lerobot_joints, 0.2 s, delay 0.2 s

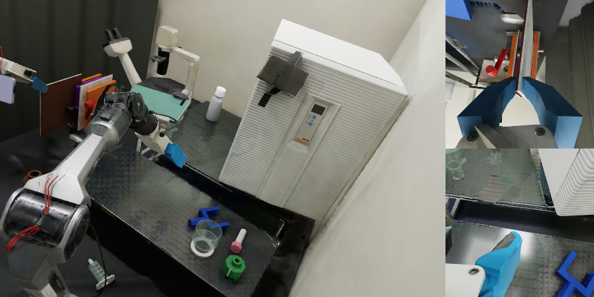R joints 19 76 -83 -22 55 159, 409 -223 287, 73 -3 -68, 1 -100 6, 65. L joints 17 82 -77 -23 42 -19, 477 317 226, 77 -10 -63, 4 99 -11, 6. Camera -253 -536 786, 83 21 -51, 40 -87 29
{"right_j1.pos": 19.1, "right_j2.pos": 76.4, "right_j3.pos": -83.4, "right_j4.pos": -22.2, "right_j5.pos": 54.6, "right_j6.pos": 159.4, "right_grip.pos": 54, "left_j1.pos": 17.0, "left_j2.pos": 82.5, "left_j3.pos": -77.2, "left_j4.pos": -22.7, "left_j5.pos": 42.2, "left_j6.pos": -18.5, "left_grip.pos": 5}

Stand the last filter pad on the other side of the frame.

{"right_j1.pos": 19.1, "right_j2.pos": 76.4, "right_j3.pos": -83.4, "right_j4.pos": -22.2, "right_j5.pos": 54.6, "right_j6.pos": 159.4, "right_grip.pos": 54, "left_j1.pos": 15.8, "left_j2.pos": 94.1, "left_j3.pos": -89.9, "left_j4.pos": -21.6, "left_j5.pos": 42.4, "left_j6.pos": -20.5, "left_grip.pos": 0}
